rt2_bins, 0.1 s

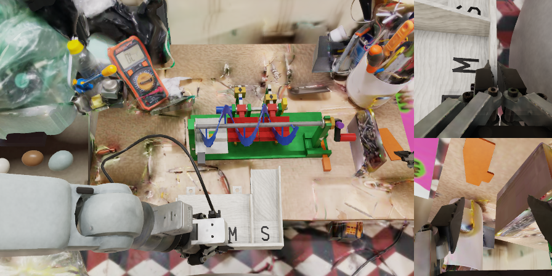R 449 -408 96, 53 18 -83, -46 88 -11, 62. L 228 2 87, -1 -64 -76, -100 -1 2, 6. Camera 103 46 844, 44 1 -90, 1 -100 -1

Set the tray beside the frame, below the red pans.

0 128 126 122 131 131 120 81 127 115 124 127 128 128 255
